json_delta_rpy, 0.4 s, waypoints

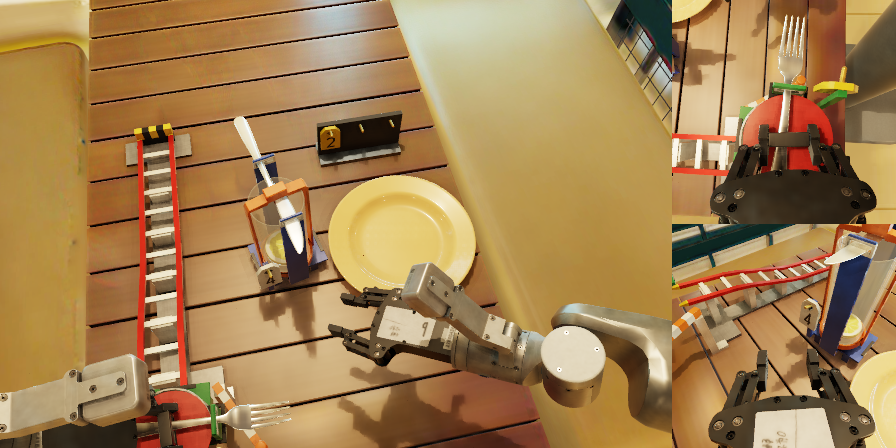R 356 18 145, 49 81 -31, 86 -52 1, 35. L 247 226 215, 6 -64 -77, -100 -8 -1, 34. Camera 113 78 809, 49 -9 -87, -18 -98 0

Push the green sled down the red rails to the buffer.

{"right": {"position": {"x": -6.2, "y": 20.1, "z": 1.0}, "rotation": {"roll": 1.1, "pitch": 0.1, "yaw": -1.5}, "grip": 0.52}, "left": {"position": {"x": -10.0, "y": 22.8, "z": -23.5}, "rotation": {"roll": 0.1, "pitch": 0.0, "yaw": 0.7}, "grip": 0.00}}
